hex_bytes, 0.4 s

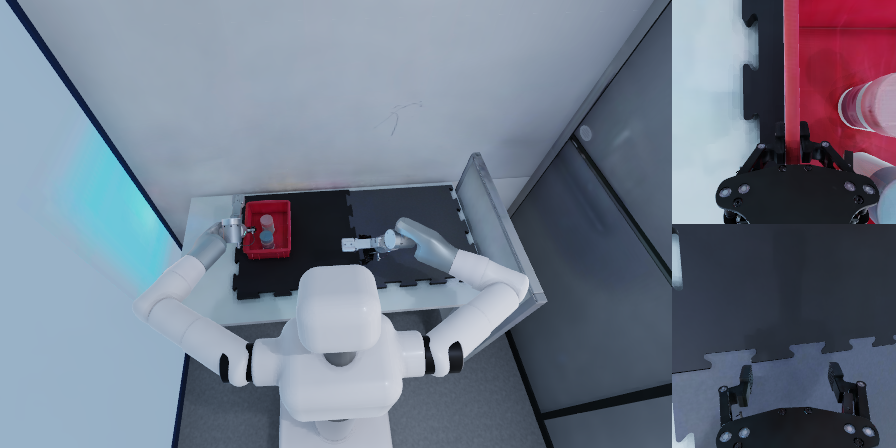R 107 1116 648, -41 85 33, -9 -41 91, 70. L -340 1163 764, -6 82 57, 100 1 9, 12. Camera 1246, 1 83 56, 100 -1 0

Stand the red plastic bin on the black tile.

8008008008008008000117FB7EA81980C8087FEFFF
